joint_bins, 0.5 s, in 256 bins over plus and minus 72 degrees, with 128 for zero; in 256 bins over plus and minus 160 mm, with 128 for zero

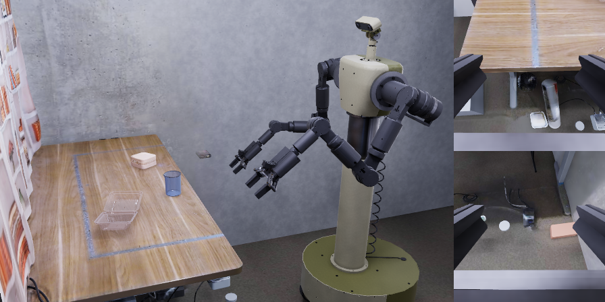R joints -100 77 101 -99 24 46 -13, 595 -411 -108, 73 1 -68, 1 -100 -1, 78. L joints -116 -87 104 -110 7 87 -18, 711 453 167, 76 7 -64, 10 -99 1, 78. Torso joints 185. Base. Camera 1093 1893 863, -19 -92 -34, -98 20 0

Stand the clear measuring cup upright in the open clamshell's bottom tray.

128 128 128 128 128 128 128 255 128 128 128 128 128 128 128 255 128 148 128 124
